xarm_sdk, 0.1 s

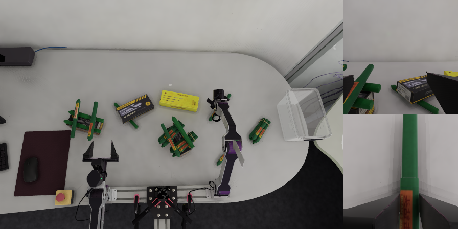R 484 -351 18, 31 -27 -91, -65 -76 0, 21. L 239 289 194, 100 -1 -3, -1 -100 1, 88. Camera -7 14 1301, 33 -6 -94, -2 -100 5
right.set_servo_cartesian([483.7, -350.6, 18.0, -180.0, -24.2, -40.4])
right.set_gripper_position(203)
left.set_servo_cartesian([239.1, 289.0, 194.3, 162.3, -88.0, 17.3])
left.set_gripper_position(844)

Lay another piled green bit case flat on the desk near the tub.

right.set_servo_cartesian([484.0, -350.8, 17.9, -179.9, -24.2, -40.4])
right.set_gripper_position(327)
